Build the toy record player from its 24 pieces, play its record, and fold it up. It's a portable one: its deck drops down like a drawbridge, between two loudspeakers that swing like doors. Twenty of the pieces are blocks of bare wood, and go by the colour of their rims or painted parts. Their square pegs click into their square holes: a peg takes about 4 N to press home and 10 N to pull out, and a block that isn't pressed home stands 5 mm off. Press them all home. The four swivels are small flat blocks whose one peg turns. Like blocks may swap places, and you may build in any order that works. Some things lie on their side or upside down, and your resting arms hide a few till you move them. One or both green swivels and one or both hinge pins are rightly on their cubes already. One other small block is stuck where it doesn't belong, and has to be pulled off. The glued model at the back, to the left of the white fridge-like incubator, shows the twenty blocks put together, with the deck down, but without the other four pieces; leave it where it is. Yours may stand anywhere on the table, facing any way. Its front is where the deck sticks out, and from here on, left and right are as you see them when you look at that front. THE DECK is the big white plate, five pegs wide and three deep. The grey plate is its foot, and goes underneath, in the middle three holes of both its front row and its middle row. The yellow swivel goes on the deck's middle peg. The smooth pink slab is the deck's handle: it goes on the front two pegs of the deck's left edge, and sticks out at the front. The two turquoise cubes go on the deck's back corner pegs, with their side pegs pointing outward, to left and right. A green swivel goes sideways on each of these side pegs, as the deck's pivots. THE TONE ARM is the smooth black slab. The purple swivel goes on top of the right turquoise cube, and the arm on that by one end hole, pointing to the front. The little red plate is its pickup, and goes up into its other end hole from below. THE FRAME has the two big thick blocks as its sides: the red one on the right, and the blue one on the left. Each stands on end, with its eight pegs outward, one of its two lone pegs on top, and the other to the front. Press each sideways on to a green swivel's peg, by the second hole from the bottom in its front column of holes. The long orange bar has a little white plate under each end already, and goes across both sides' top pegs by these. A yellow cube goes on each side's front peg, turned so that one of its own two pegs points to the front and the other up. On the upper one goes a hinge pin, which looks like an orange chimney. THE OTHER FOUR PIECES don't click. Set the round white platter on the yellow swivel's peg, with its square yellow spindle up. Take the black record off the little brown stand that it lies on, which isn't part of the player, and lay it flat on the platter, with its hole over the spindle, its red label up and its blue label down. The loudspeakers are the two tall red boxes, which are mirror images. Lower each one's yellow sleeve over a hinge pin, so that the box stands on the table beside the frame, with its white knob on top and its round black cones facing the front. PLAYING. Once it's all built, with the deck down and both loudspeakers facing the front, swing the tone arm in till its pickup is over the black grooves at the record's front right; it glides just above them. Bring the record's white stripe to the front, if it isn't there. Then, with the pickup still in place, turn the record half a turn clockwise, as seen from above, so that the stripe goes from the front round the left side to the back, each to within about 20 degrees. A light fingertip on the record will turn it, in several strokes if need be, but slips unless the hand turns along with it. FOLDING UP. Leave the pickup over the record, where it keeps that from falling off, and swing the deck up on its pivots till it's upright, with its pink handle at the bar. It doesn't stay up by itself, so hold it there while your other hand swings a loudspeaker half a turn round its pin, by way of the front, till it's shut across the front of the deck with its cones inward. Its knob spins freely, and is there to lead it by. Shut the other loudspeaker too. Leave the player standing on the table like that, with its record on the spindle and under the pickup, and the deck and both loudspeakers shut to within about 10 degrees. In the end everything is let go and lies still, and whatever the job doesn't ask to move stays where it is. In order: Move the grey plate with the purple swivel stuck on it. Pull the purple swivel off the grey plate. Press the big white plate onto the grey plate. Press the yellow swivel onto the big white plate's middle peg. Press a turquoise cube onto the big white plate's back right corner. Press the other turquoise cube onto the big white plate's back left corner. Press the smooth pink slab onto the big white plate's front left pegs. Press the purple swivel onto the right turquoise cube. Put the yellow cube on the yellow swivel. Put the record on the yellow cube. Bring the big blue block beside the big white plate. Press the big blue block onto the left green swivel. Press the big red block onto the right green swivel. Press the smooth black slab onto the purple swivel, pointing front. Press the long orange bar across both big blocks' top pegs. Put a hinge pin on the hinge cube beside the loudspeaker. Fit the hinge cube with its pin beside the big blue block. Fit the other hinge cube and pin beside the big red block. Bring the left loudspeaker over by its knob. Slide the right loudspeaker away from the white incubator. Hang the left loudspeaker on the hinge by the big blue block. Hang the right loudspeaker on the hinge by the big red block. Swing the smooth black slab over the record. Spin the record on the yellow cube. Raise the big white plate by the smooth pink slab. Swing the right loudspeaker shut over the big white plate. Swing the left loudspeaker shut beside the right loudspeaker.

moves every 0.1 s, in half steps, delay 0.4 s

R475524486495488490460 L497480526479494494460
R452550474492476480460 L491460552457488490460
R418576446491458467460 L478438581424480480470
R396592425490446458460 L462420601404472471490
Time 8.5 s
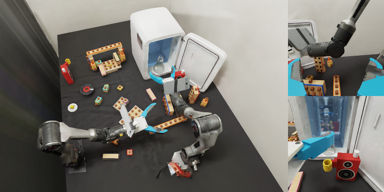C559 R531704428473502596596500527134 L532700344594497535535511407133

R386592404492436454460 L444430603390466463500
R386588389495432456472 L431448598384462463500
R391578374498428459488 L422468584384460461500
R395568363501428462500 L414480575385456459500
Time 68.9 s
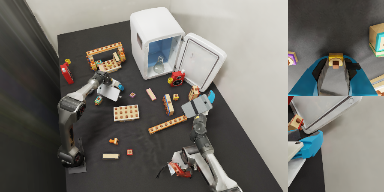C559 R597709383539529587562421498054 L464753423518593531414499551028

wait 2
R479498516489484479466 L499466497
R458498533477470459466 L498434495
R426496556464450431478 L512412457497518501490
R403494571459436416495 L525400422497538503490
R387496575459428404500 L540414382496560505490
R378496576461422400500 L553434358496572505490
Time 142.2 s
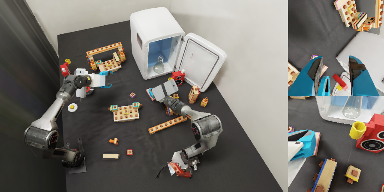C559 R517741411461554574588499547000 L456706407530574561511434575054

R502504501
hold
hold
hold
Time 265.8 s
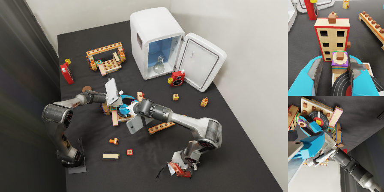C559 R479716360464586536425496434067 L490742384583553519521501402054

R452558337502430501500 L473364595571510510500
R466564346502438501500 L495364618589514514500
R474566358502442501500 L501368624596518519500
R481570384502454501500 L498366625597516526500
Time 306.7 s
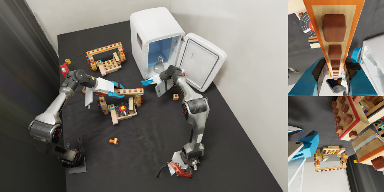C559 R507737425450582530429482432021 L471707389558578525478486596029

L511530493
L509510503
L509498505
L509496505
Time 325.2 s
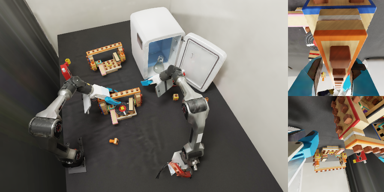C559 R507738425450581529430481431021 L468724385558580516473500596055

hold
L499504497
L501504498
hold
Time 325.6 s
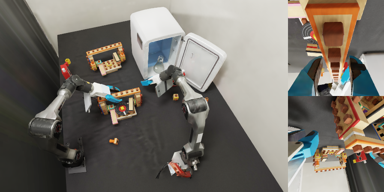C559 R507738425450581529430481431021 L470721387560578519473497596055

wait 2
R516472497501506498537 L490474498502498501500
R532444495503510497537 L480446497
R565414481505520493524 L484412475513502505500
R589394473505526491506 L492392454524506509500
R616408458500536487500 L503424412525514514500
R634434443496542483500 L516462376519520518500
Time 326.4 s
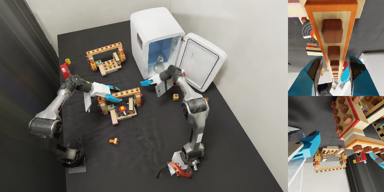C559 R508736424451582529428481433052 L470718387560577519473497596055

R647474433488550481500 L513516356508524520500
R654500430484554479500 L504556352499524521500
R652532431484554481500 L492584362492522522500
R647554433482554480500 L483598370489522524500
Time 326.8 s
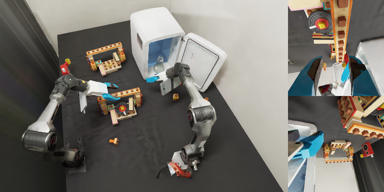C559 R524720420461583539417487446057 L471703376558577526480482596055

R625576444483546483500 L474606381487520523500
R607588454485538484500 L468610390485518522500
R576588475492526488500 L465608404486516520500
R552582492497518490500 L465604416486514520500
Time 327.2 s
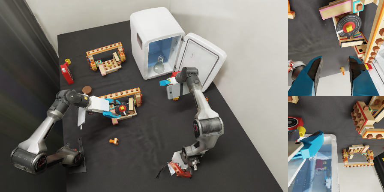C559 R547722408482590540404493473057 L472713351552584515497484599055

R530566507500510494500 L467592434487512517500
R517560513501506496500 L471584446491510514500
R508540512 L478570466495506509500
R506522507 L486562480498504506500
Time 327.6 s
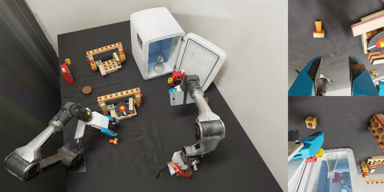C559 R561736401495594534401498490057 L467730333543590501510494599055

R505508504 L490540492
R506506502 L494524498
R506506500 L496512499
R506506500 L497510497
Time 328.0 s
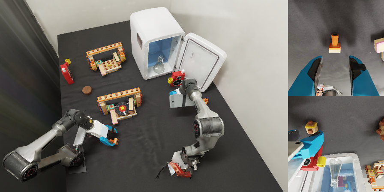C559 R562743402496594534400499492057 L464741326538592495514500599055

R504506500 L497510497
R503504499 L497510497
L497508497
L497506497
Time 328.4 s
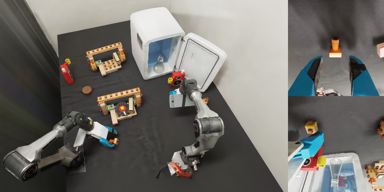C559 R562743403497594534400500492057 L464742326538592496514499599055

L499504497
hold
hold
hold
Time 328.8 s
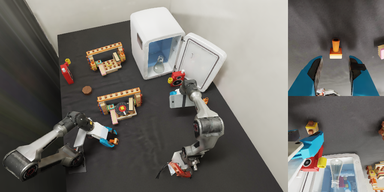C559 R563744403497594534400500493057 L463743325538592495514500599055

R499514502 L500514500
R498526506 L500526500
R498534506 L500534500
R497534507 L501534503
R497530507 L501530503
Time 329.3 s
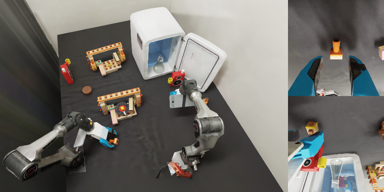C559 R563744403497594534400500493057 L463744325538593495514500599055

R497526507 L501526503
R497520507 L501520503
R498516506 L501516503
R499508504 L501510503
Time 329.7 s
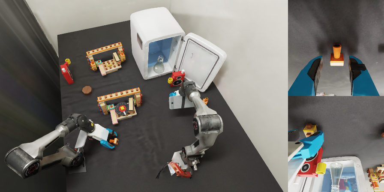C559 R563751403498594534400500493057 L463750325537593495514500599055

R499504502 L500504500
hold
hold
R498500499500500500460 L500500500499500502460
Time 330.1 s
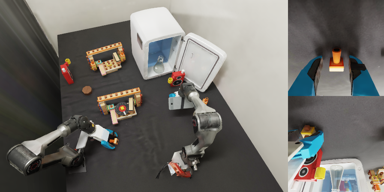C559 R563753404498594534400500493057 L463753325538592495514500599055

R497500501500500500460 L500500500499500502460
R498500499500500500460 L500500500500500500460
R498500499500500500471 L499500504500500500472
R498500499500498500471 L499500502500500500472
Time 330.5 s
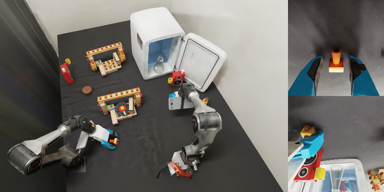C559 R563753404498594534400500493044 L463753325538592495514500599041

R498500499500498500471 L499500502500500500472
hold
hold
hold
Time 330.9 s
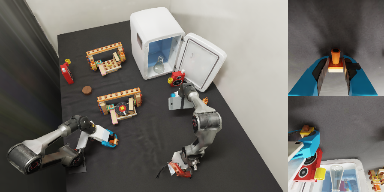C559 R563753404498594534400500493030 L463753325538593494515500599028

hold
R498466499499502502490 L500470500
R497430497 L500442500
R460420470492520504490 L521424518512512496490
R424422446489538507490 L540422536525524490490
R405452422487558506490 L556440551535532487490
R409476413488568504490 L568456553538536484490
R423488416497572501490 L565472550535532487490
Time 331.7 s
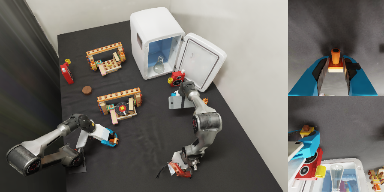C559 R561748403498595532400500494030 L464747326538592495516499599028

R432492424505574498490 L560480546532526488490
R452506435510566495490 L547482535525520490490
R466520442513560494490 L538484525518514492490
R491540460509542493490 L525486514511508493490
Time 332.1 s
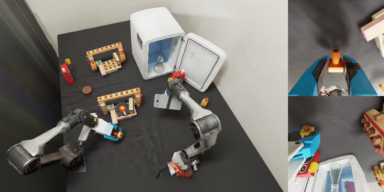C559 R542743388506596526404498529030 L474740335544590504534478591028

R512554473503526491490 L517488506506504496490
R519550488501512492490 L511490504504502495490
R513536500502506494490 L510490502
R507518505 L509490503
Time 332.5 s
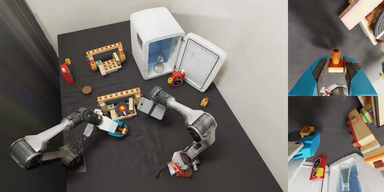C559 R533746379514595528416496554030 L478739338547588508540470587028

R507506505 L507492503
R507500503 L506494502
R507500503 L504494501
R508500501 L504496501
